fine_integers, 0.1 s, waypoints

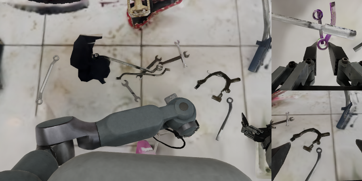R 309 -378 234, 82 9 -57, 12 -99 1, 101. L 241 -180 64, -8 -26 -96, 48 -85 19, 18. Camera 103 15 1196, 25 2 -97, 7 -100 0
30918,-37809,23385,-27323,-1658,-14363,10140,24116,-18029,6399,28125,7146,-2046,1843

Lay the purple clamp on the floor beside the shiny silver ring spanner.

30913,-37817,23383,-27324,-1659,-14363,10140,24290,-17915,5101,26463,6559,-4228,0
